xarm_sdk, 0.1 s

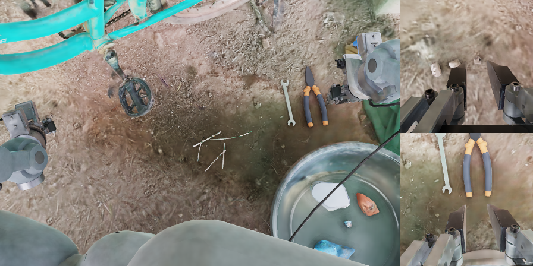R 523 -175 160, 4 11 -99, 39 -92 -8, 26. L 284 550 70, 47 34 -82, 58 -82 -1, 22. Camera 100 46 1192, 23 7 -97, 29 -96 0
right.set_servo_cartesian([522.8, -174.6, 160.0, -175.3, -4.7, 22.7])
right.set_gripper_position(217)
left.set_servo_cartesian([283.8, 549.5, 70.1, -179.3, -35.3, 34.9])
left.set_gripper_position(181)

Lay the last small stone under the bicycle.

right.set_servo_cartesian([523.0, -174.7, 160.1, -175.3, -4.7, 22.8])
right.set_gripper_position(223)
left.set_servo_cartesian([281.4, 542.2, 77.0, -179.8, -34.9, 34.9])
left.set_gripper_position(188)
